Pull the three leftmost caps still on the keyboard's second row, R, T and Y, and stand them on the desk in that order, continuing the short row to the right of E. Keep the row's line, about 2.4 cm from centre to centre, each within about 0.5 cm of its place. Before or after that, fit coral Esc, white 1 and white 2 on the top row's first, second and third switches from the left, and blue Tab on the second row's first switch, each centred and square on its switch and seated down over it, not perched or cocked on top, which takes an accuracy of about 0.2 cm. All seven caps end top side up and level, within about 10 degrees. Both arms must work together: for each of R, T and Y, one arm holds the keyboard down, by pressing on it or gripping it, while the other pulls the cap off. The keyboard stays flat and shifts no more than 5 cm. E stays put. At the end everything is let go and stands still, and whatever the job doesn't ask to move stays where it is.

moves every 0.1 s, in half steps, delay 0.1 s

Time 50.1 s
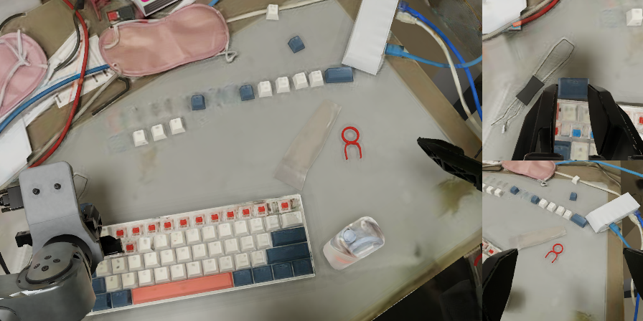C574 R552638305444559558574505567082e579632246 L452669279487581557598501521023e446644220

L493504449504508500490
L490508462503508499490
L490506481e492492469
L491504490e489490483
L496504494
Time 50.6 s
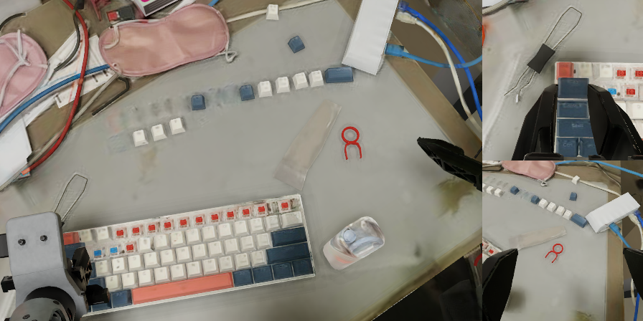C574 R552638305444559558574505567082e579632246 L451669273490580560599500516023e445644211

L502506494
L498506493
L498506493
L498506493
L500504496
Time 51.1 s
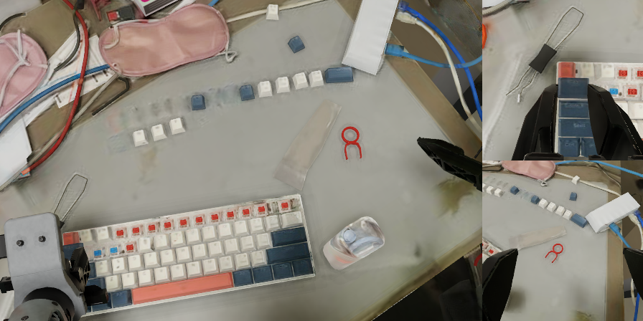C574 R552638305444559558574505567082e579632246 L451670273491580559599499517023e444643210

hold
hold
hold
L500508500497500501490
L501516498494500500490
L501518498
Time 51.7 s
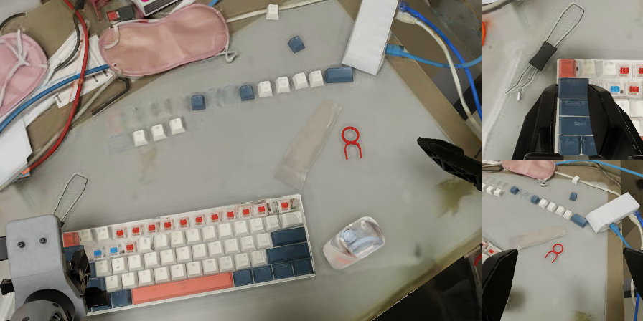C574 R552638305444559558574505567082e579632246 L451671272490581558599500517023e444644210

L502518501
L500516500
L501518498
L500516500
L500516500
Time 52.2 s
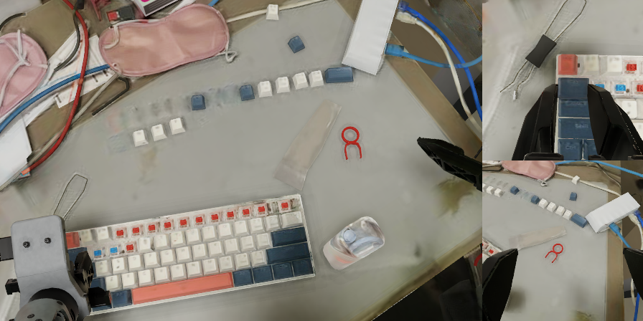C574 R552638305444559558574505567082e579632246 L452674272491582557599500516023e445644210

L500510500
L500506500
hold
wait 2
L504502501
L504502501
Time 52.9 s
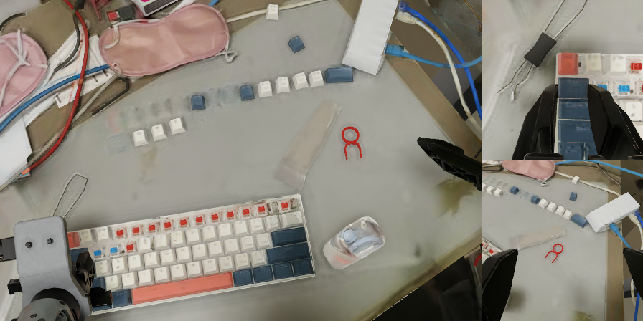C574 R552638305444559558574505567082e579632246 L452675273490582557599500517023e446645209

hold
hold
hold
R500500500500500500460 L503500499500500500514
R500500500500500500460 L501500498500500500510
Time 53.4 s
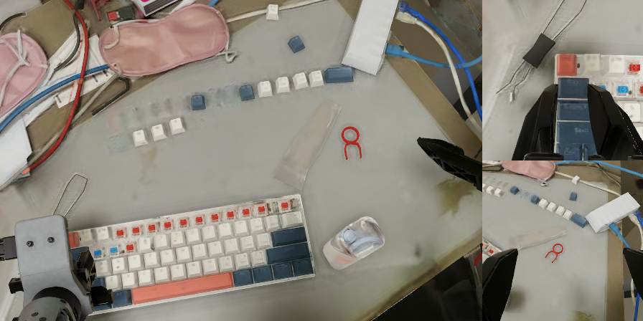C574 R552638305444559558574505567068e579632246 L452675273491582557599500517026e446645210

R500500500500500500460 L500498500500500500507
R500500500500500500460
R500500500500500500464 L500492500
R500500500500500500480e509492493 L502486501
Re509490493 L501480503
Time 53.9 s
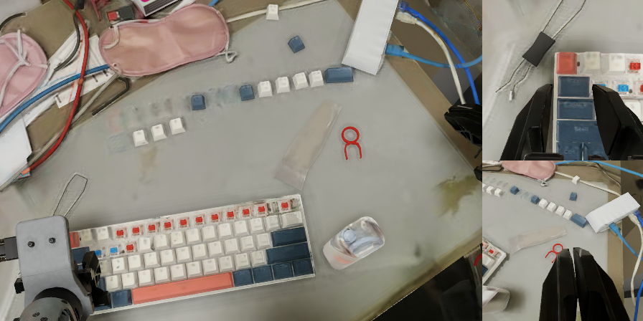C574 R552638305444559558574505567000e579632245 L452675272490582556599500517033e446645210

L501476503
L500474504510500502500
L500470506518500502500
L512470509521498501483
L523468513520498499483
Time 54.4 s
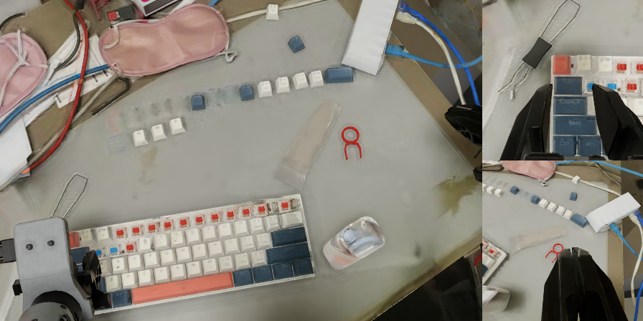C574 R552638305444559558574505567000e580631245 L453671273490578561599499516026e447645210

L549476516515498495490
L569486515509500493500
L580498514500502489500
L578508514490502488500
L561518508481502487500
